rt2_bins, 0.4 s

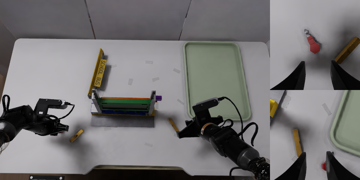R 243 -209 103, 46 18 -87, 36 -93 0, 24. L 209 298 70, 5 -13 -99, -9 -99 13, 32. Camera 32 2 929, 37 0 -93, 2 -100 1

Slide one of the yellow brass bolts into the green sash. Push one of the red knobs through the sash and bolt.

0 118 133 110 130 128 146 191 128 128 128 128 128 128 174
